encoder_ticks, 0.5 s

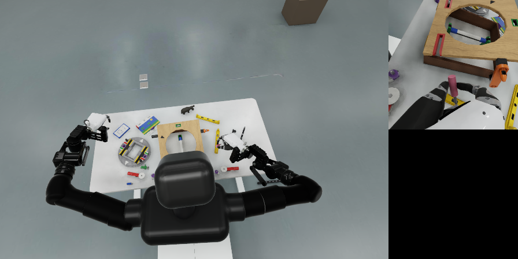R joints 25 -67 30 110 -81 -16 9, 355 -189 122, 7 74 -67, 94 18 30, 11, tips -3 147 195, -4 163 211, -19 118 166, -41 123 160, -62 131 156. L joints -83 69 12 -67 85 -1 -18, 511 416 174, 27 -25 -93, 92 -20 33, 30, tips 13 118 202, 14 168 216, 27 115 170, 49 119 164, 70 124 158. Camera -108 -35 1151, 49 -3 -87, -8 -100 -1
2334,1284,2389,3297,1127,1869,2149,11,-3,147,195,-4,163,211,-19,118,166,-41,123,160,-62,131,156,1109,2835,2180,1286,3011,2033,1847,30,13,118,202,14,168,216,27,115,170,49,119,164,70,124,158

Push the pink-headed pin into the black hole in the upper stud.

2277,1394,2417,3241,1274,1777,2220,0,-3,147,195,-4,163,211,-19,118,166,-41,123,160,-62,131,156,1109,2835,2180,1286,3011,2033,1847,29,13,119,201,14,168,216,27,115,170,49,119,164,70,124,158
